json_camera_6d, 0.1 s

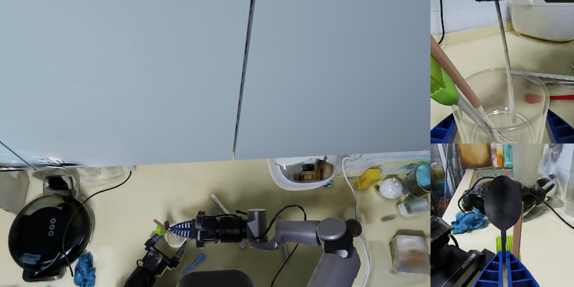R -141 296 1117, -99 4 15, 4 -87 49, 3. L -148 347 1209, 56 -68 47, 82 51 -25, 80. Camera 1315, 0 -46 -89
{"right": {"position": [-0.141, 0.296, 1.117], "rotation": [-0.149, -0.493, -0.857, 0.042, -0.869, 0.493], "gripper": 0.003}, "left": {"position": [-0.148, 0.347, 1.209], "rotation": [0.068, -0.530, -0.845, 0.822, 0.509, -0.253], "gripper": 0.080}}

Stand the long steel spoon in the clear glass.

{"right": {"position": [-0.141, 0.301, 1.125], "rotation": [-0.150, -0.492, -0.857, 0.040, -0.870, 0.492], "gripper": 0.000}, "left": {"position": [-0.148, 0.347, 1.209], "rotation": [0.067, -0.531, -0.845, 0.822, 0.509, -0.255], "gripper": 0.073}}
